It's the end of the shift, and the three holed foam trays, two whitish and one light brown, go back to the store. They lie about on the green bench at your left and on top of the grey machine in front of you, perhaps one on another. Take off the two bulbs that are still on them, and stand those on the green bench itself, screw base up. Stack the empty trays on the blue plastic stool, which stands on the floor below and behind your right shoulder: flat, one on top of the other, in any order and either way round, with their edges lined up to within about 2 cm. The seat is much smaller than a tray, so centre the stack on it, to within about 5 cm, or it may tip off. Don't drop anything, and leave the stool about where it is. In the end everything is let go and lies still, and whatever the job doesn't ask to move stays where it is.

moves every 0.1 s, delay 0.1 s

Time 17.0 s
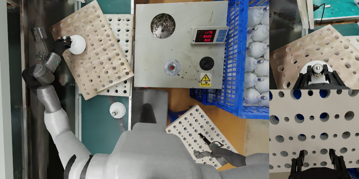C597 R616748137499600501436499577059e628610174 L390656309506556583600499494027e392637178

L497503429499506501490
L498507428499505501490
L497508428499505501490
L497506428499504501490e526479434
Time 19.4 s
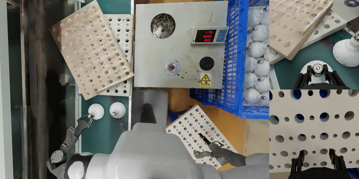C597 R616748137499600501436499577059e628610174 L410682197542556571586500449027e439604107

Le496496500
Le496495499
L501501498
hold
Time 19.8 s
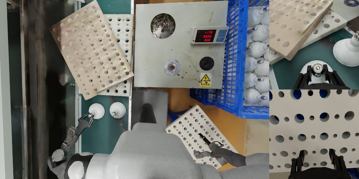C597 R616748137499600501436499577059e628610174 L410683197542556571586500449027e437604107

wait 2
L500500499499500500534
L500500499499500500534
L500500499500500500529
L500500499500500500510
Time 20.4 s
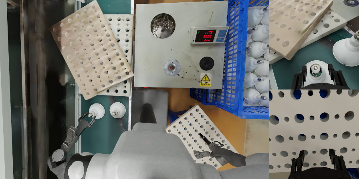C597 R616748137499600501436499577059e628610174 L410683197542556571586500449055e437604107

hold
hold
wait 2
L497491495
L494482490
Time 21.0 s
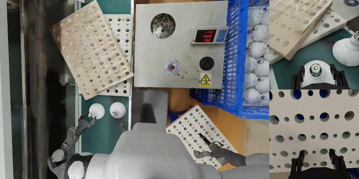C597 R616748137499600501436499577059e628610174 L410683197542556571586500449060e437603107

L500476503500502500500
L509474519501504500500
L521476541502507499500
L527480554502508498500
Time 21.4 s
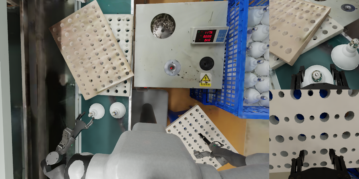C597 R616748137499600501436499577059e628610174 L412674201545556570585499447060e435600107

L530484563503509499500
L529488565502508499500e465538518
L525493566500508500500e458544527
L520495570501506502500
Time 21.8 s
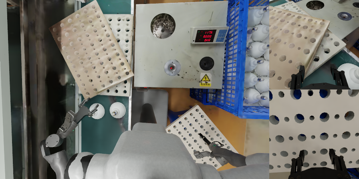C597 R616748137499600501436499577059e628610174 L422669224553555565579497439060e422609113

L514501570498505504500
L510506570496505506500
L501510570494504509500
L496513569493502510500
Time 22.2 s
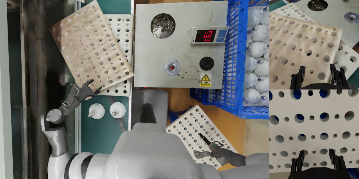C597 R616748137499600501436499577059e628610174 L426672251552562559576498435060e400621133

L490514565491501512500
L486514561489502514500
L485509550491502513500
L484505540493502512500e485482560
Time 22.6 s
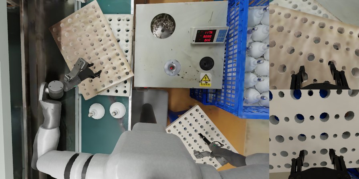C597 R616748137499600501436499577059e628610174 L423678275541577548575501434060e382620165

L488503529493502510500
L489499526494502509500
L488498524493503509500
L487497523492504510500
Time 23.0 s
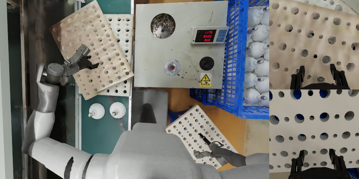C597 R616748137499600501436499577059e628610174 L418681285531588537572504431060e380616185

L486495523491506511500
L485496522490508511500
L479499521488512513500
L475503520486515515500
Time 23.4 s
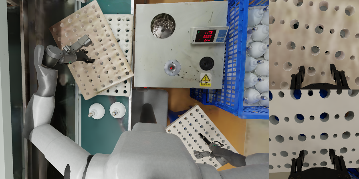C597 R616748137499600501436499577059e628610174 L411682292519596520564504423060e383614202

L479504516489513512500
L484504512492510508500e511475532
L483505508494508507500
L482505508495507508500
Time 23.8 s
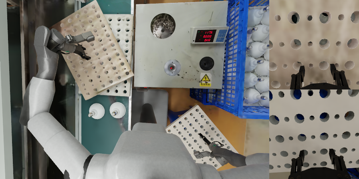C597 R616748137499600501436499577059e628610174 L403685296506600503549499413060e389608217

L491503505497504504500
L497499503
L499498501
hold
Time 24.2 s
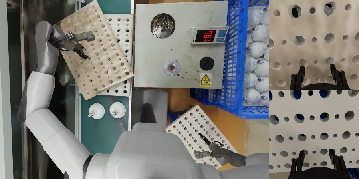C597 R616748137499600501436499577059e628610174 L400686298501600499545498410060e391605222

hold
L500507501500500501500
L501514502500499502500
L501519501
L501518499
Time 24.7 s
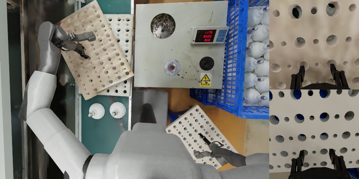C597 R616748137499600501436499577059e628610174 L400689299500600499545499411060e392606222

L500517499e502497504
L500517500e503496505
L497509501500500501460
L499502500500500500460
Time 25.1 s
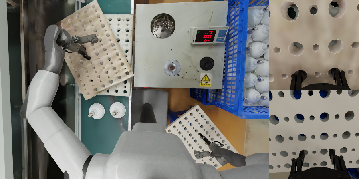C597 R616748137499600501436499577059e628610174 L400696298500600499545499411054e393606224

L500500501500500500460
L500500500500500500460
L500500500500500500460
L500500500500500500460
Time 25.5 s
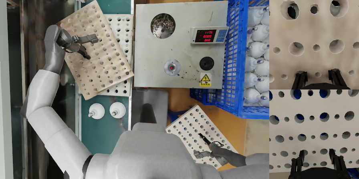C597 R616748137499600501436499577059e628610174 L400696298500600499546499411042e393606224

L500494500
L500488500
L500483502
L499482503
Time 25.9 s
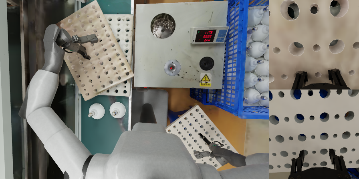C597 R616748137499600501436499577059e628610174 L400694298500600498546498411042e393605224

L499488502e497489500
L498494502e498491500
L497497502
L498498502
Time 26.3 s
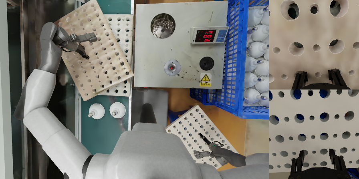C597 R616748137499600501436499577059e628610174 L400691298500600498545498411042e392602224

L499498502
L499498502
L499498502
hold
hold
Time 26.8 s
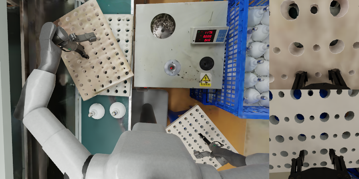C597 R616748137499600501436499577059e628610174 L400690298500600498546499411042e392602224

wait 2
L514499501
L528499501500501500490
L551499502500504499490
L564498503501506499490
L572497502501508499490
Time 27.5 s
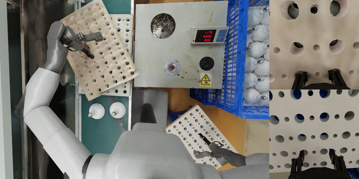C597 R616748137499600501436499577059e628610174 L412690298499600499544499410042e395602226

L572497501500509499490e521497521
L571498501500510499490e524495523
L569497501501511500490
L568497499501511500490
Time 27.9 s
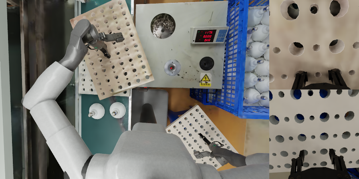C597 R616748137499600501436499577059e628610174 L440689299501600499533499406042e403602234

L570497498500512500490
L570497499500512500490
L570496499500511499490
L568496498500511499490e544493519
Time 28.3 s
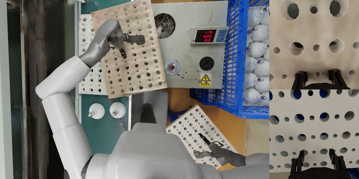C597 R616748137499600501436499577059e628610174 L468688298501600499518499402042e417602242

L568495498501510499490e547491517
L567494498501510500490
L568495497500510499490
L569497492500510498490
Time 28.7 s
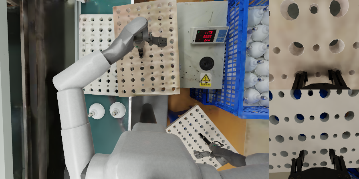C597 R616748137499600501436499577059e628610174 L495686297503600499504499400042e435600248

L567497489500508498490
L548513472500504498490
L530529456500501497490
L510545448e486534492
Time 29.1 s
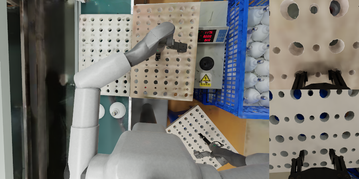C597 R616748137499600501436499577059e628610174 L517688290506600501496501400042e450604248

L503550449e485538489
L498549458
L499545465
L500536477499500502490
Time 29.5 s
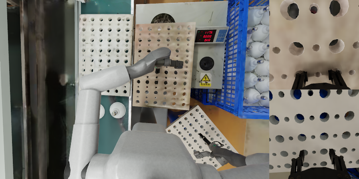C597 R616748137499600501436499577059e628610174 L518706274507600500496501400042e446617245

L500531483499500503490
L502524490499501503490
L501520492499501503490
L501515496500500503490
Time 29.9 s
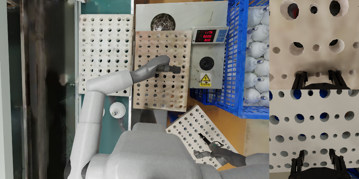C597 R616748137499600501436499577059e628610174 L518717269504600499496499400042e448624241

L501513496
L501508496
L500505496
L500502496
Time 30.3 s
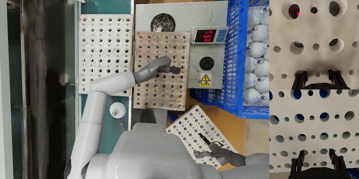C597 R616748137499600501436499577059e628610174 L518720269502600500496500400042e451625240

L500502496
L500502496
L500502496
L500502496
L500502497
L500502497
L500502497
L500502497
L500502497
L500502497
R495496514500502500500 L500502497499500501519
R490492527501505500500 L500502497499500501519
R482485548503508500500 L500490497499500501517
R478480558503510500500 L500477500500500500505
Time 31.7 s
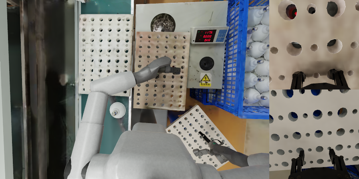C597 R614745143500600500439500580059e629606174 L518720267501600499496499400057e450625241

R476476566504510501500 L494465508502499496500
R477474567504509501500 L487461513502498492500
R478472567503509500500 L468461525502494484500
R477472566503508500500 L455463533503492477500
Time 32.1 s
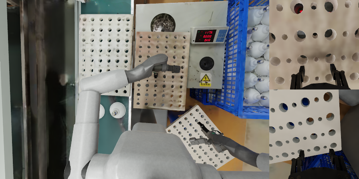C597 R605736167501600503451498587059e631594173 L515708270510600499498499400060e439621241

R477471566503507501500 L439468535504490478500
R477470565503507501500 L439471527504491480500
R476470565503507501500 L435475521505492486500
R475471565503507501500 L431478516505493492500
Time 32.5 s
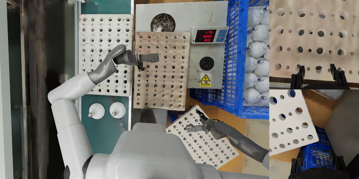C597 R597724191501600504461497592059e631588171 L493695282538592506510503401060e407618231

R474472565503506501500 L430482509504496498500
R471473565503505501500 L429485506504498502500
R468475564503505502500 L427489507503500506500e474484472
R466476564503505502500 L426492509502501509500e481487477
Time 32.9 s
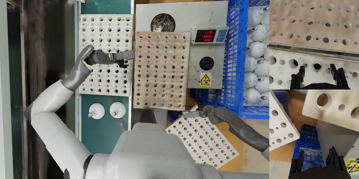C597 R587714214501600505470495595059e631592176 L465688285540591512514507401060e390611217

R465479563502505502500 L428498514500503510500
R463481563502506502500e489533535 L429503518499506512500
R461484562502506502500e484535538 L432509523497508517500
R458489557502506502500 L436513524494510520500
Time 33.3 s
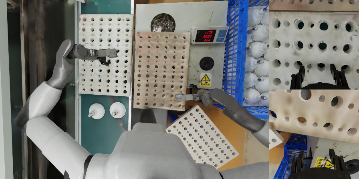C597 R574706238500600507478493597059e628602189 L436689290525596509505508400060e387607214

R456492556501506502500 L460511518494509518500
R455492557501507502500 L477507511495506516500
R454497556500507501500 L493503505497504509500
R453500555499507501500 L499500504500501503500
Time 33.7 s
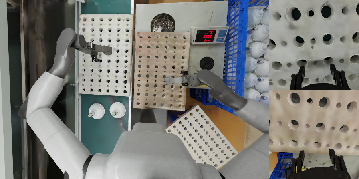C597 R558703260499600507487493599059e616613208 L420693295502600499493499400060e392605223

R453506553497508501500 L499499503e500489504
R453510551496509500500e442504550 L499499502e500486504
R462511540497508499500e447498540 L496498502
R473510533498506498500 L498498502
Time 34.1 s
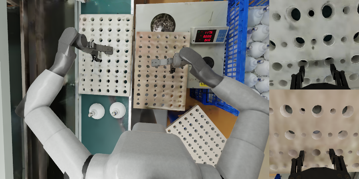C597 R539706280498600503499497600059e598618226 L421694296501600499492499400060e393603225

R487507517498504499500 L499498502
R495503505 L499498502
hold
hold
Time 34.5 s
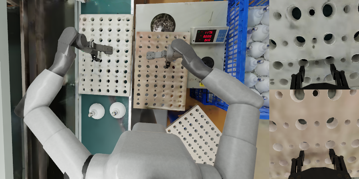C597 R535708286500600501504499600059e588618232 L420693296501600499492500400060e393602225

R498500499
R498500499
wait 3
R499509502500500501500 L500509500500499500500
R498518505501501502500 L499518500499497501500
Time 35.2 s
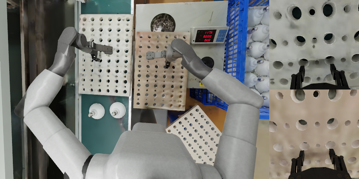C597 R534709286499600501503499600059e587618232 L420694296501600500493500400060e394603225

R499522502 L500522498
R499520499 L502521498
R499519499e493503501 L501520498
R499519500e492503502 L502519498e505501505
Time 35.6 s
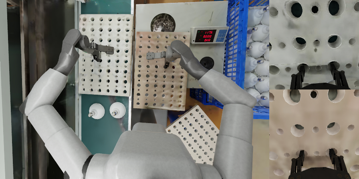C597 R534716287498600502504498600059e585622231 L419701297500600500495500400060e395605226

R501511501500499499460 L502512498500500500460e503498504
R500504500500500500460 L500504499500501501460
R500501499500500500460 L501500500500500500460
R500500500500500500460 L501500500500500500460
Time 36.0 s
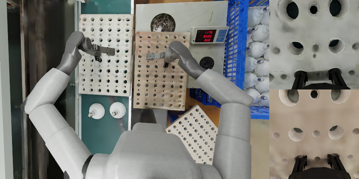C597 R534720287498600501504499600042e583622232 L420705296500600499495499400041e396605227

R500500500500500500460 L501500500500500500460
R500500500500500500460 L501500500500500500460
R500494499 L501494500
R500488499 L501488500
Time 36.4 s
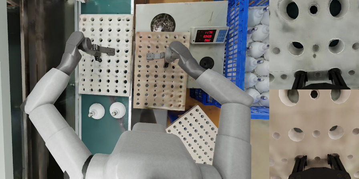C597 R534720287498600501504499600042e583622232 L420705296500600499495499400042e396605227

R500479499 L500483501
R500474500 L500483502
R499476500 L500489502
R499480499 L501495502e500491503
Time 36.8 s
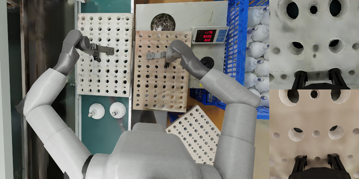C597 R534712286498600501504499600042e586619232 L420700296499600499495499400042e395603227

R500489499 L500498501e501492503
R500495501e502493502 L500498502
Re501494502 L502498502
R501498503 L503498502
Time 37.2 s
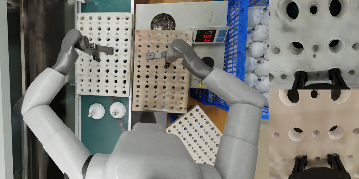C597 R534709286498600501504499600042e588616233 L419699296499600499496499400042e395601227

L502499502
L502499501
L502499501
L502499501
L502499501
L502499501
L502499501
L502499501
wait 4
R503493500503497495490
R506486501506494490490
